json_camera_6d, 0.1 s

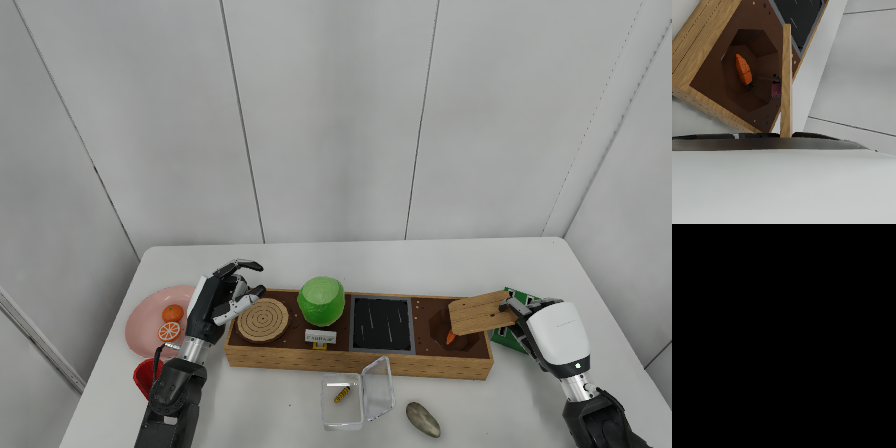R 328 173 792, -51 0 86, -36 -91 -22, 7, tips -55 142 169, -52 170 164, -41 122 106, -58 127 97, -85 124 93. L -137 99 733, 94 -33 -12, -24 -84 49, 29, tips -5 128 185, -6 177 180, 5 124 115, 24 129 113, 45 130 116. Camera 834, -1 -74 -68
{"right": {"position": [0.328, 0.173, 0.792], "rotation": [-0.781, 0.422, -0.461, -0.362, -0.907, -0.217], "gripper": 0.007, "thumb": [-0.055, 0.142, 0.169], "index": [-0.052, 0.170, 0.164], "middle": [-0.041, 0.122, 0.106], "ring": [-0.058, 0.127, 0.097], "little": [-0.085, 0.124, 0.093]}, "left": {"position": [-0.137, 0.099, 0.733], "rotation": [0.261, 0.430, 0.864, -0.236, -0.839, 0.489], "gripper": 0.029, "thumb": [-0.005, 0.128, 0.185], "index": [-0.006, 0.177, 0.180], "middle": [0.005, 0.124, 0.115], "ring": [0.024, 0.129, 0.113], "little": [0.045, 0.130, 0.116]}}

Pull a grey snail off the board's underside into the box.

{"right": {"position": [0.328, 0.158, 0.777], "rotation": [-0.784, 0.423, -0.455, -0.356, -0.906, -0.229], "gripper": 0.000, "thumb": [-0.055, 0.142, 0.169], "index": [-0.052, 0.171, 0.165], "middle": [-0.041, 0.122, 0.106], "ring": [-0.058, 0.127, 0.097], "little": [-0.085, 0.124, 0.093]}, "left": {"position": [-0.137, 0.099, 0.733], "rotation": [0.260, 0.431, 0.864, -0.238, -0.839, 0.489], "gripper": 0.034, "thumb": [-0.005, 0.129, 0.185], "index": [-0.006, 0.177, 0.180], "middle": [0.005, 0.124, 0.115], "ring": [0.024, 0.129, 0.113], "little": [0.045, 0.130, 0.116]}}
